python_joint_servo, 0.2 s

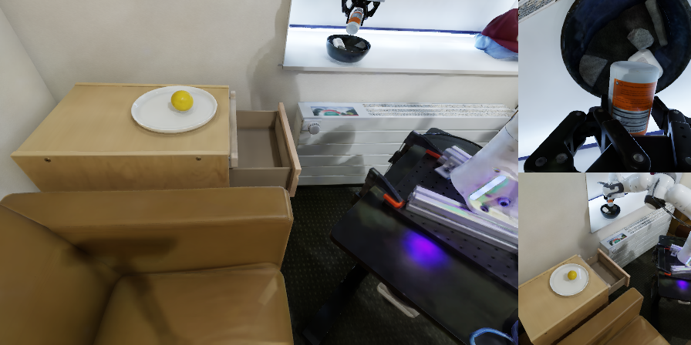R joints 6 57 -51 -85 42 141 11, 647 -456 378, 17 -36 -92, 90 43 0, 49. Camera 107 619 654, 47 -51 -72, -69 -72 6
arm.servo_j([0.105, 0.992, -0.883, -1.492, 0.727, 2.462, 0.192])
arm.gripper.move(0.049)

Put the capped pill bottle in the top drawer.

arm.servo_j([0.100, 1.001, -0.880, -1.478, 0.728, 2.467, 0.192])
arm.gripper.move(0.009)
